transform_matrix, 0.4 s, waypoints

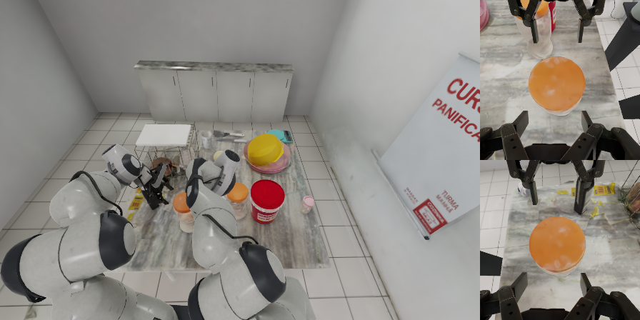R 478 157 272, -1 49 -87, 100 0 -1, 80. L 480 299 269, -2 -50 -87, -100 0 2, 81. Camera -71 -50 1129, 70 1 -72, 5 -100 3
right matrix: 0.008 1.000 -0.009 0.478 0.872 -0.003 0.489 0.157 0.489 -0.012 -0.872 0.272; gripper: 0.080
left matrix: 0.014 -1.000 -0.021 0.480 -0.868 -0.002 -0.497 0.299 0.497 0.025 -0.867 0.269; gripper: 0.081

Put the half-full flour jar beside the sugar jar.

right matrix: 0.004 1.000 0.001 0.481 0.869 -0.004 0.495 0.163 0.495 -0.001 -0.869 0.193
left matrix: -0.001 -1.000 -0.004 0.478 -0.867 0.003 -0.499 0.295 0.499 0.003 -0.867 0.195
